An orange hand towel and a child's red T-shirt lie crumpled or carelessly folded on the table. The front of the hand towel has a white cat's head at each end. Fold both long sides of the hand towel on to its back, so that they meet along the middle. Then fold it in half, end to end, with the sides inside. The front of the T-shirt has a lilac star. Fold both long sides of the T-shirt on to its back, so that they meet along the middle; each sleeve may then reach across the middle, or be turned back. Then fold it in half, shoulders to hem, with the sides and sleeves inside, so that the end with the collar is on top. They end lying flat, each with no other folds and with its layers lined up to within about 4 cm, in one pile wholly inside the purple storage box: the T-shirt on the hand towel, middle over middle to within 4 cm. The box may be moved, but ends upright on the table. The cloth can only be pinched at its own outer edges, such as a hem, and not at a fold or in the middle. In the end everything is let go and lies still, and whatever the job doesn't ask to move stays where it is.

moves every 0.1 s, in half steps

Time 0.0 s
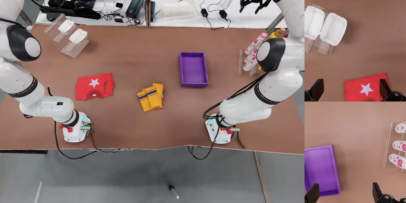C568 R645652455501600501599499486086e629604340 L371655467496600503600504495086e365604348

R477512487500496500500 L506516483500490500500
R454526471500490500500 L513530469497480501500
R433538459500486500500 L519542451497472501500
R440530458502486501500 L520534454500476500500
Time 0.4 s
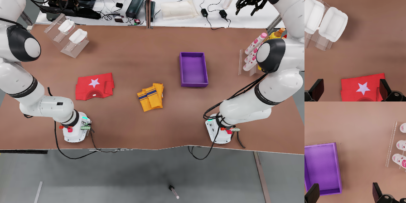C568 R640656454501600500600499490086e628604338 L373660465496600500600504503086e365604347

R439528446503486499500 L521532443502474501500
R438528439503486499500 L522530437502472501500
R434534435503484499500 L523534429502468501500
R447528443504486497500 L520528441502474501500
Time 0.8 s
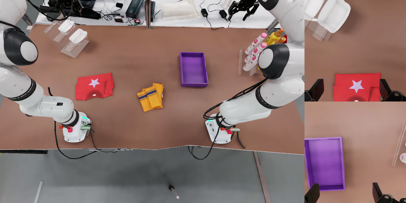C568 R630661448500600499600500497086e626602332 L375666459495600499598505517086e366602341

R445530444504486497500 L521530439502474501500
R443532443505486498500 L522534437502472501500
R438536441505484498500 L525540434502468501500
R450528447505488498500 L523530444502474501500
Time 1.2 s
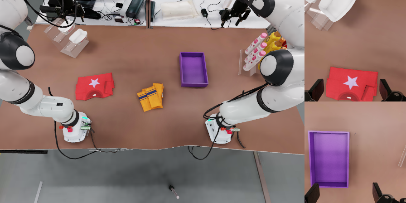C568 R620666442500600499600500504086e625600325 L378672452494600497595507530086e366600336

R449528444504486497500 L523530442502474501500
R445530444503486499500 L523532440503472499500
R437534443504484500500 L524538436503468499500
R450528451504488500500 L523528444503474499500
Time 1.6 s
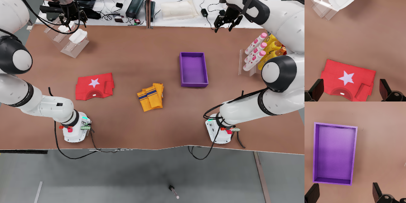C568 R611671436501600499599499512086e624600320 L380678446493600495590508542086e366599331

R447528450504488500500 L524530441503472499500
R444528446504488500500 L525530439503470499500
R434532444504486502500 L527536435501468498500
R444526451505488503500 L524528445501474498500
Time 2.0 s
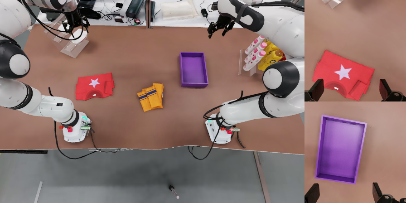C568 R603677431502600499598498519086e623599316 L383684439493600493584509554086e366598327

R442528450505488503500 L524530445503474499500
R439528446505488504500 L525532443503470499500
R430532442505488504500 L529536436503466499500
R442524450505490504500 L524528445503474499500
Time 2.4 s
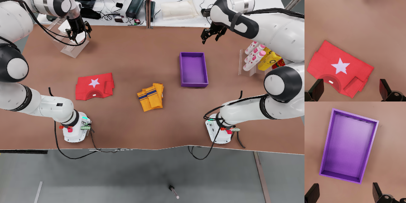C568 R593682425502600499596498527086e623599312 L386690433494599491575510565086e366598323

R440526449505490504500 L523528442503474499500
R439528448503490504500 L523530442503470499500
R431532444503490504500 L526536437503466499500
R445524453503492504500 L522526446503474499500
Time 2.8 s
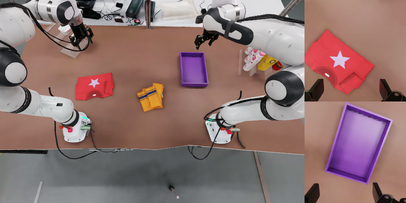C568 R585686420502600499594498533086e622599310 L388695427494599490567511573086e366597320

R443526452505492504500 L523528444503474499500
R439526451505492504500 L523530442503470499500
R431530444505490504500 L526534437503466499500
R446522451505492504500 L522526446503474499500
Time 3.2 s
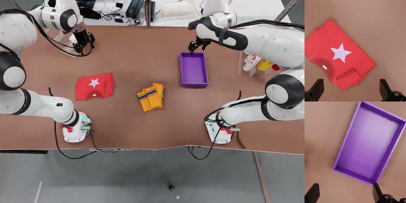C568 R575692414502600499591499540086e622599309 L391702419496599488555513583086e367597317

R444524451503492504500 L522528446504474500500
R442524450503492504500 L523530444504470500500
R432530447503492504500 L525534439503466499500
R446524456505494504500 L521526448503474499500
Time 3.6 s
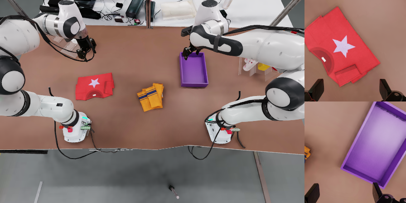C568 R567697408502600499589499546086e621600308 L394708414497599487545514589086e367597314

R442526454503494504500 L521528448503474499500
R440530455503492504500 L522528446504470500500
R431534451503490504500 L525534439504466500500
R443528461503494504500 L521526448504472500500
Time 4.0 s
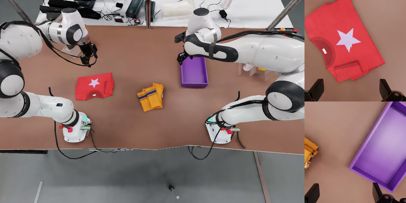C568 R558701402502600500585498552086e620600307 L396714407498599485532515594086e367597312

R440532460501492503500 L519528447504472500500
R434536461500492504500 L520528445504470502500
R425542457498490504500 L523534440502468501500
R437536465498494504500 L520526450502474501500
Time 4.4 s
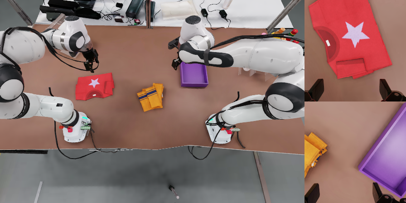C568 R548706395502600501581498558086e619600308 L399721400500599484517516597086e368597309

R435538464498494504500 L520528450504474500500
R432538462498492504500 L520528450504470500500
R424540459498490504500 L521534443504466500500
R437534465498492504500 L517526451504472502500
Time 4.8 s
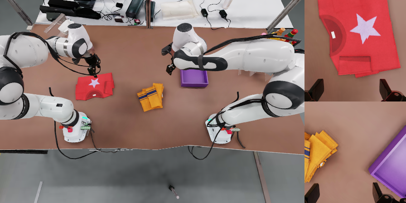C568 R539712390501600500577499564086e616600312 L402727393502599483504517598086e368598308

R434534466499492502500 L515526450504472502500
R432534465499492502500 L518528449504470502500
R423538462499490502500 L521534443504468502500
R433530472499492502500 L516526452504474502500
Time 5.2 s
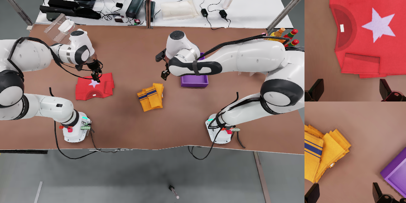C568 R530717383500600499573500568086e613600315 L405733387503598482490518598086e369598306

R431530473502492501500 L515528452504472502500
R430532475503490499500 L515528452504470500500
R425534472503488499500 L516532448504468500500
R434530477503490499500 L513526455505474503500
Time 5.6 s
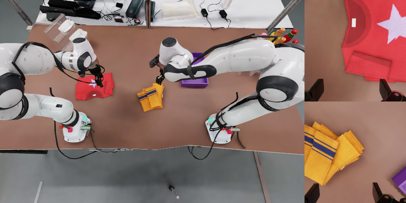C568 R521722377500600499568500573086e610601320 L408738380505598481477519595086e370598306

R438528481502492501500 L511522459505476503500
R446524487502494501500 L510518465505478503500
R451520492503494499500 L510516469504480502500
R457516492 L507514472504482502500
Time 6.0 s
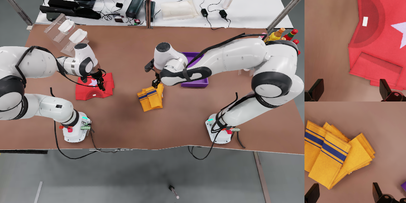C568 R516726374500600499565501576086e606602324 L410742376506598482469519593086e370598305

R461512494503496499500 L507510477504484500500
R464510496 L507508481504488500500
R470508499502498501500 L506506483504490500500
R471508499 L506506483504490502500
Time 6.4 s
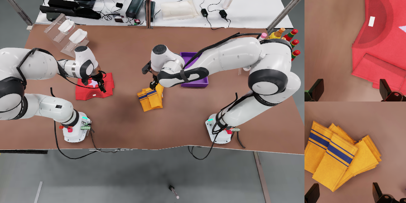C568 R511728371500600498563501578086e604604327 L411744373507598482463519591086e370598305

R473508500503498499500 L506506483504490502500
R472508498 L506508483504490502500
R476506499 L504506487504492500500
R479502501 L503504490504494500500
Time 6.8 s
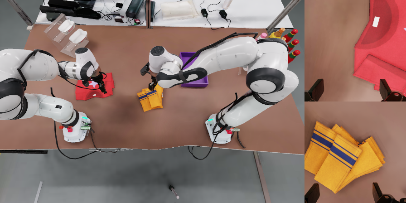C568 R509729370501600498562501579086e603604328 L411745372507598483461519590086e370598305

R484500506 L503500493504494500500
R488498507 L503498495
R489498508 L503498495
R490498506 L503498495
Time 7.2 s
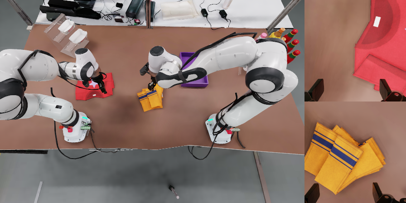C568 R508729371501600499562501578086e602605329 L411746371507598483459518589086e370598305

R491500505 L501498494
R495500502 L500496496
L498494499
L497494501
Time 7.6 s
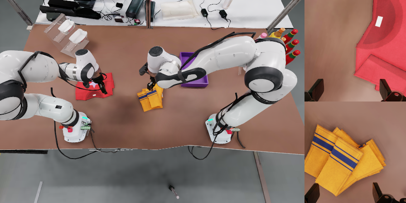C568 R507729371501600500563500578086e602605329 L412746371507598484458518589086e370598304

L497494501
hold
hold
hold
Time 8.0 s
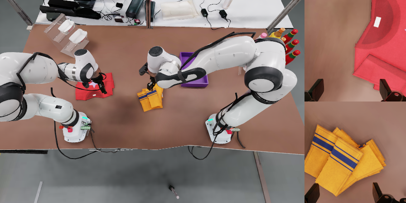C568 R507729371501600500563500578086e602605330 L411745371507599485458516589086e370598302

hold
hold
hold
R486508502502482501460 L496512494496502500460
R470516503504466500460 L493524492496504500460
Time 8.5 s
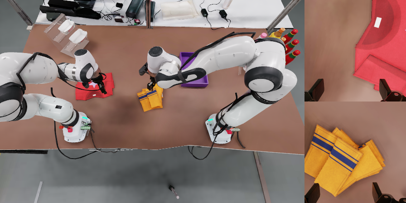C568 R507729371501600501560499580077e601605330 L411745371507599485458517589078e370598302

R453522501506452501460 L487534489496506500460
R442530501504446502464 L486542489496508498460
R436534500502442501479 L487548489497510496473
R435534502503442499488 L489554490497512496485
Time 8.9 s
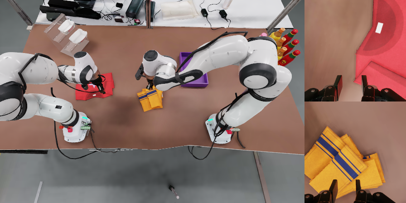C568 R501732372501600506539495592033e598608334 L408749368507599484459517590031e370598304

R433534501503440499500 L492554494496510498500
R433534501504440500500 L496552498496510498500
R434534499504440500500 L500550500496508498500
R435532497504440500500 L500550500497508496500
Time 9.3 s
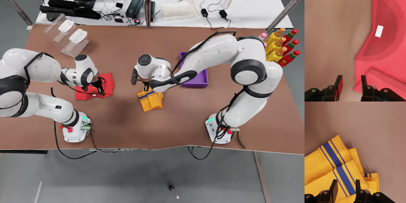C568 R493737373500600509512491599033e592612340 L407754367506599484461517591030e372598310

R435532497503440499500 L501550498495508496500
R435532497503440499500 L499550497495508496500
R435540497504440500500 L499550497496508498500
R435546497504440500500 L498550499496508498500
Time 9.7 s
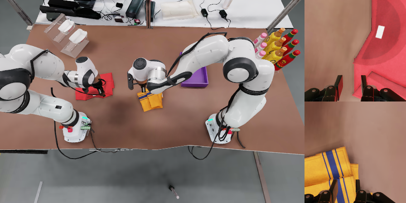C568 R484740374497599512484487598033e587617344 L406758367506598484462518591030e373598316

R451558496503454499500 L500540500496506498500
R464562496501468498500 L502532501496506498500
R477560498501480498500 L504522502497506496500
R485552499501484498500 L504518506499506497500
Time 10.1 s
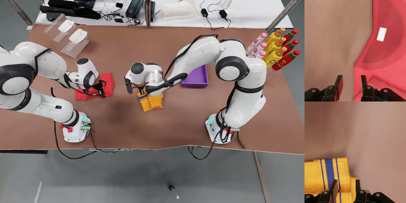C568 R480748373496599513471487595033e583622348 L406761366506598483463518591030e374598321

R487542498500486500500 L505514507499506497500
R489532499500488500500 L505514507
R491528500500490500500 L505514504
R493526501501490498500 L505512503
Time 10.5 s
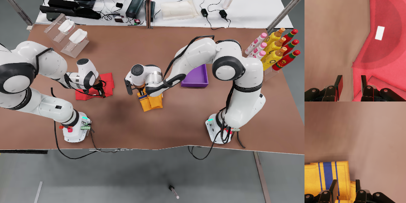C568 R479752373496599512469487594033e581624350 L406762366506598483465518592030e375598322

R492526498503490499500 L505510504
R492528498503490499500 L503506504
R493524497500490500500
R495518497500492500500
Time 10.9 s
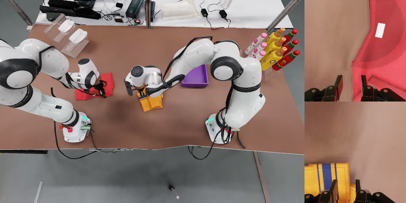C568 R479755373496599513468487594033e580625350 L407763367507598482465519592030e375599326

R494512499500492500500 L497496501
R496508500503492499500 L497494501
R496508500503492499500 L497494501
R496508498501492498500 L497494501
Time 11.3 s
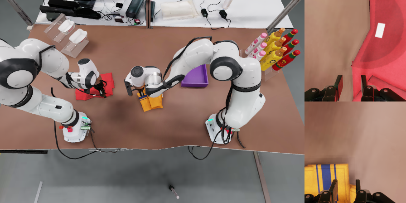C568 R478755373495599513467486593033e579626351 L407763367507598482465519592030e375599326

R496508498500494500500 L497494501
R496506498 L497494501
R498504499 L497494501
L497494501
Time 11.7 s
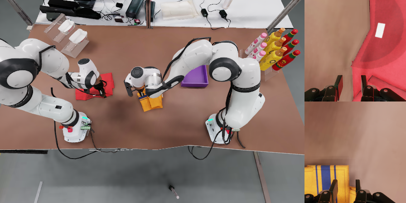C568 R478756373495599513464486592033e578626350 L407763367507598482465519592030e375599326

L497494501
L496496500
L496496498
L495498496
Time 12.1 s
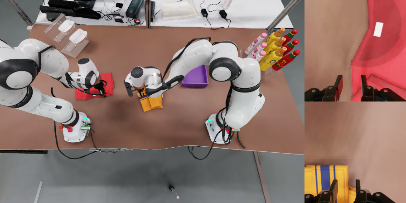C568 R478756374495599513464486592033e578626350 L407763368507598483465519592030e375599325

L496500494
L495500493
L495500496
L495500496
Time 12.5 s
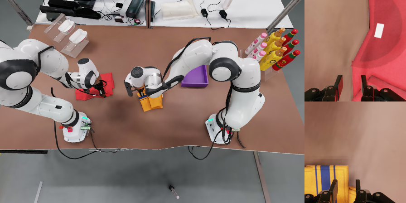C568 R478756373495599513464486592033e578626350 L406763367507598482465519592030e375599325

hold
hold
hold
hold
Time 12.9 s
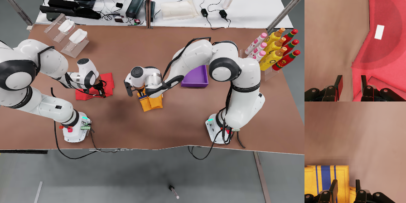C568 R478756373495599513465486593033e578626350 L406763367506598482465519592030e375599324

hold
R503508499 L500510500
R502516501 L500520500
R502524501 L501528498
R503522504 L501532498
R503524504 L504534497
